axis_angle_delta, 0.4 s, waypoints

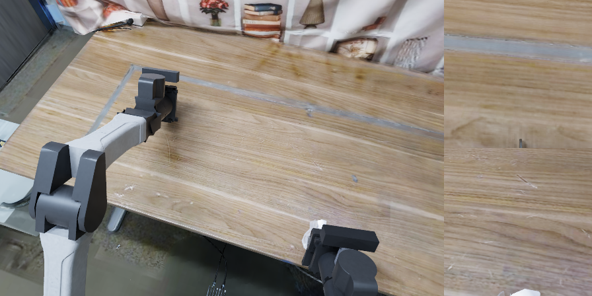R 345 -181 45, 84 12 -52, 14 -99 0, 44. L 617 298 14, 80 9 -60, 11 -99 0, 6. Camera 147 -4 733, 47 14 -87, 29 -96 0

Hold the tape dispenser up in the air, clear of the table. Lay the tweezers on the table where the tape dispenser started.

right position: 0.3 0.1 1.3; rotation: 0.06 -0.64 0.77 1.3; gripper: 0.0
left position: 0.6 -0.2 4.1; rotation: 0.00 -1.00 0.01 2.7; gripper: 0.0
